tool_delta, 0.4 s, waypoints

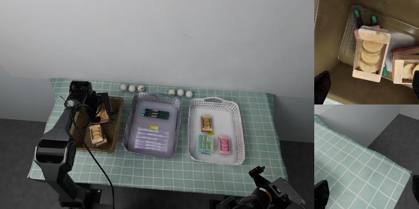R 456 797 113, 68 57 46, 56 1 -83, 100. L -276 835 427, 0 99 12, 27 12 -96, 99. Camera 980, 1 87 49, 100 -2 0

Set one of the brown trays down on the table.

R500500500500500500501 L502500499498501410501
